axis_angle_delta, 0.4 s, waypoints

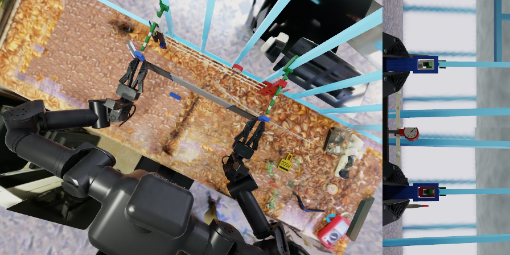R 448 -201 232, 98 7 18, 8 -100 -1, 22. L 406 334 237, 98 8 17, 8 -100 -1, 22. Camera 295 32 996, -1 -1 -100, 52 -86 0

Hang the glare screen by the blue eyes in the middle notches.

right position: 1.5 0.2 0.1; rotation: -0.35 0.55 0.75 0.4; gripper: 0.0
left position: 1.5 0.0 0.1; rotation: -0.24 0.90 0.36 0.2; gripper: 0.0
